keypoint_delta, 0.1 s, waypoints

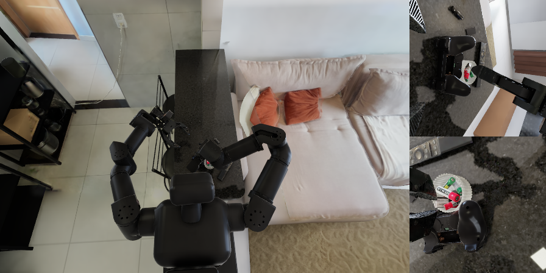R 29 1148 494, 9 96 26, -75 -10 65, 17. L -102 1136 574, 74 47 -48, -50 -10 -86, 95. Camera 1217, 0 88 48, 100 0 0

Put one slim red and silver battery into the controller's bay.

R501510503497500503504501497 L501499500499500501499500501
